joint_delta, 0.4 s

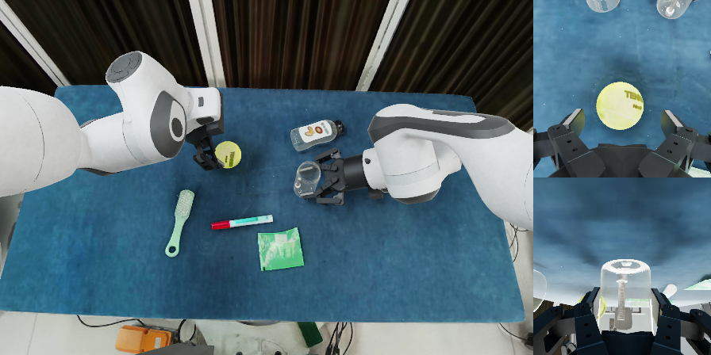R joints -38 40 38 -126 50 137 -7, 497 -83 39, -6 82 -57, -100 -7 0, 52. L joints 27 25 -35 -128 -15 153 45, 552 131 81, 4 -36 -93, -99 -16 2, 85. Camera 181 -6 873, 36 2 -93, 8 -100 1

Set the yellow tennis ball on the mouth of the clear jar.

R500500500500500500500460 L456551534513522549483499
